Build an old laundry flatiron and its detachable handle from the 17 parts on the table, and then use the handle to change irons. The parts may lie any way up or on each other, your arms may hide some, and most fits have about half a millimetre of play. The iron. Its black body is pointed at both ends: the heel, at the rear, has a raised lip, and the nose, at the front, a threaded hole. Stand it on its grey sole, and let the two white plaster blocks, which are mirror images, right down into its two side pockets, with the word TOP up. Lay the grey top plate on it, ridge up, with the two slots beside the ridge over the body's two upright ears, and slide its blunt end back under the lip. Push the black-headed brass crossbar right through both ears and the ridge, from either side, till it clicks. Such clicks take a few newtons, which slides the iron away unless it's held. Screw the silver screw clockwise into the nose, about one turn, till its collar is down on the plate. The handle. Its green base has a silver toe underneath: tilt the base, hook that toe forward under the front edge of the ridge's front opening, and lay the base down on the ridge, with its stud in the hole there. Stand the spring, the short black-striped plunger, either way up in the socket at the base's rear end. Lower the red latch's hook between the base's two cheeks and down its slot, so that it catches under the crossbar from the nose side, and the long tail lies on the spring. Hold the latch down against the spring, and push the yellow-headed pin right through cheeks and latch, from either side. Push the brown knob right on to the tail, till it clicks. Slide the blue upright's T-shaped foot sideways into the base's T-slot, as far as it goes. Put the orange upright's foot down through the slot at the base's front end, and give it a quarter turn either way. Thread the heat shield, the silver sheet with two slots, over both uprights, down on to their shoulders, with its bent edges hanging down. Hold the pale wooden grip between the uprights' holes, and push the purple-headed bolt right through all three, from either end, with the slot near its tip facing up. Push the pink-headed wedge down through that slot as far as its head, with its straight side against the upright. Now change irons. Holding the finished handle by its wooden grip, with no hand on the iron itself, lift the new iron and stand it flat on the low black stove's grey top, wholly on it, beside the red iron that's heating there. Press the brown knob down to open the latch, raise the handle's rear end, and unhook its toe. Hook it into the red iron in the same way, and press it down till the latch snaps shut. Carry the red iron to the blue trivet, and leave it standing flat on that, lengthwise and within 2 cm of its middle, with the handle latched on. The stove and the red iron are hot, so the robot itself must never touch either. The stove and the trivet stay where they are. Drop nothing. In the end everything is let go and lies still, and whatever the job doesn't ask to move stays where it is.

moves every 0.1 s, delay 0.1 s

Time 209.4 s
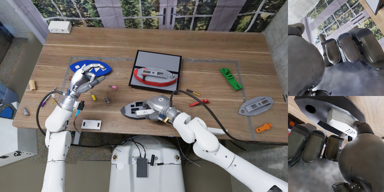C565 R501698324469595498510501401022e604642233 L458646348599493511489512599037e424658221

R500508500
R499509500
R499507500
R500504500
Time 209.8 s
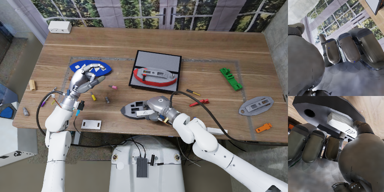C565 R501700324469595498510501400022e603642232 L458646348599493511489512599037e424658221

R500500500
hold
hold
hold
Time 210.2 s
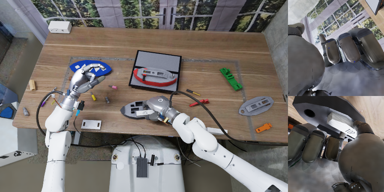C565 R501700324469595498510501401021e603642233 L458646348599493511489512599037e424658221

hold
R500497500
R500493500
R500490500
R500489501
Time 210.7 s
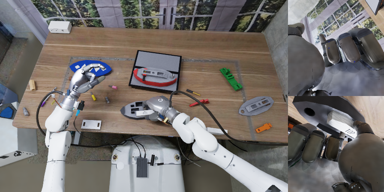C565 R501699324469595497510500400021e603642233 L458646348599493511489512599037e424658221

R500489501
R501489501
R501492501
R501496502
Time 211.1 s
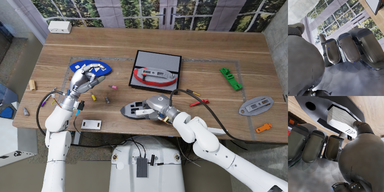C565 R500695324469595497510500401021e604641233 L458646348599493511489512599037e424658221

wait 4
R500501501
R500503501
R500504501500501500490
R499504500
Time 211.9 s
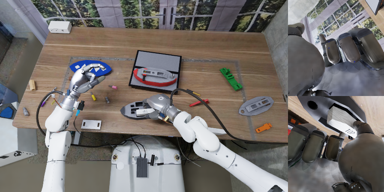C565 R501695324469595498510501400021e604641233 L458646348599493511489512599037e424658221

R498505499
R499506499
R499507499
R499508498
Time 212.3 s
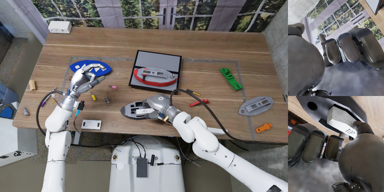C565 R501696325469595498509501400021e603642233 L458646348599493511489512599037e424658221

R500511497
R501514497
R500500500500500500490
R500500500
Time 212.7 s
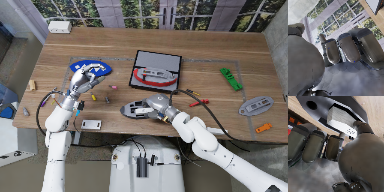C565 R500696326468595500509503400021e603642233 L458646348599493511489512599037e424658221

hold
hold
R500500498
R501498496
R501497494498500500490
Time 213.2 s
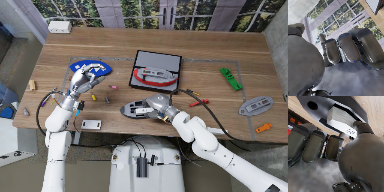C565 R500696326468595500509503400021e603642233 L458646348599493511489512599037e424658221

R501496494
R501497497
R500499498
hold
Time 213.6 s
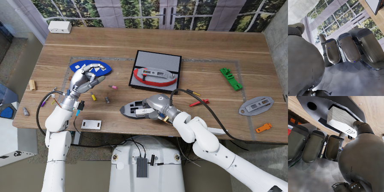C565 R500695324468595498509501400021e604642233 L458646348599493511489512599037e424658221

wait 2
R499502499
R499503501499499500490
R498504501
R498503502
R498503500
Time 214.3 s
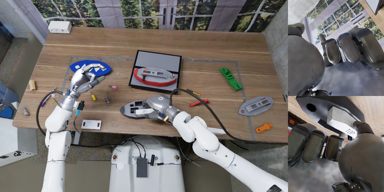C565 R500696324468595497510500400021e604642233 L458646348599493511489512599037e424658221

R499503500
R499503500
R499504500
R499506500
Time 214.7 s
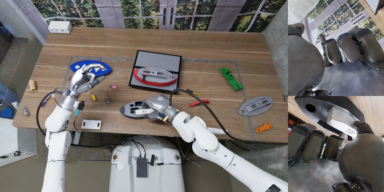C565 R500697324468595497510500400021e603642233 L458646348599493511489512599037e424658221

R499507500
R500505500
R500505500
R499507501
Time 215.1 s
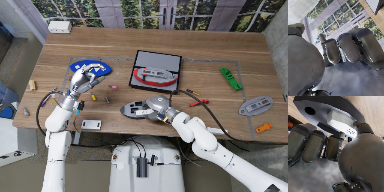C565 R500699324468595497510500400021e603642233 L458646348599493511489512599037e424658221

R499509500
R499506500
R500505500
R501505499
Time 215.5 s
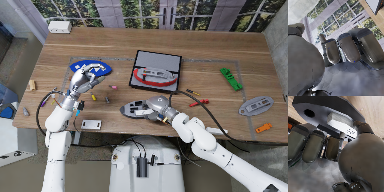C565 R500700325468595497510501400021e602643233 L458646348599493511489512599038e424658221

R501504499
R500500500
hold
hold
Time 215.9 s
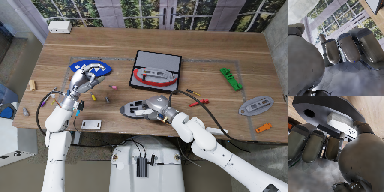C565 R500700325468595497510500400021e602643233 L458646348599493511489512599038e424658221

hold
hold
R500497500
R500493500
R500490500
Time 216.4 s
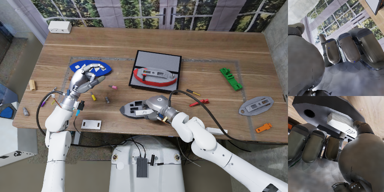C565 R500700325468595497510500400021e602643233 L458646348599493511489512599038e424658221

R500488501
R500488501
R501488501
R501492502
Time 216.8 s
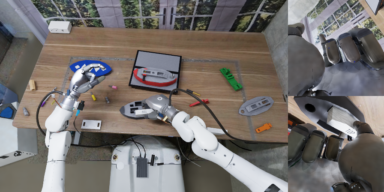C565 R499696324468595496510499400021e603642234 L458646348599493511489512599038e424658221

R501496502
R500498501
R500498501
R500498501
R500498501
R501499501
R501499501
hold
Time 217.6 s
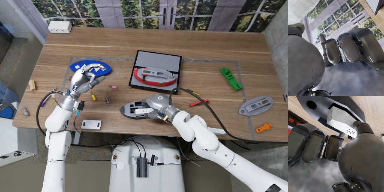C565 R500695325468595497510500400021e603642234 L458646348599493511489512599038e424658221

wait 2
R499501500501501500490
R499503499
R498505496
R499506497
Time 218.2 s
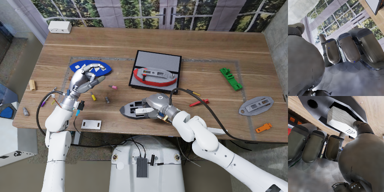C565 R500695325468595498509501400021e603642233 L458646348599493511489512599038e424658221

R500506499
R500506499
R500507499
R500507499
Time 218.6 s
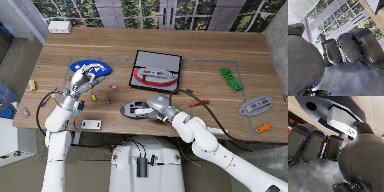C565 R500696325468595498509501400021e603642233 L458646348599493511489512599038e424658221

R500509499
R500511499
R500511500
R500509500
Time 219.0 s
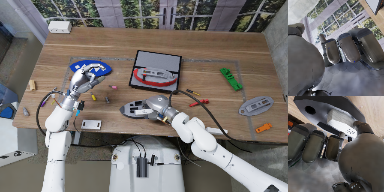C565 R500699325468595498509501400021e602643233 L458646348599493511489512599038e424658221

R500505500
R500502500
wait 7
R499500500501500500490
R500500500501500500518
